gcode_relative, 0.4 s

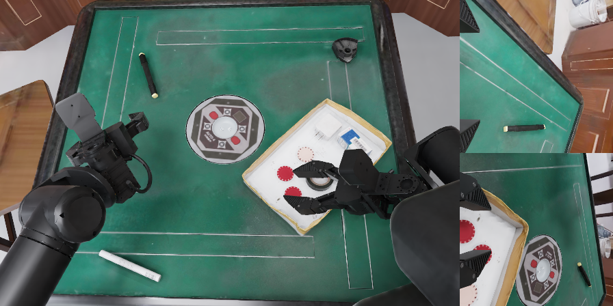R 324 17 62, 50 59 -63, 76 -65 -1, 57. L 544 359 140, 69 16 -71, 23 -97 1, 108. Camera 75 197 848, 43 -9 -90, -31 -95 -6

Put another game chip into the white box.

T1 G91 G1 X-0.1 Y0.0 Z3.3 A0.0 B0.1 C0.0 S107.8
T2 G91 G1 X0.0 Y0.0 Z0.0 A0.0 B0.0 C0.0 S107.6
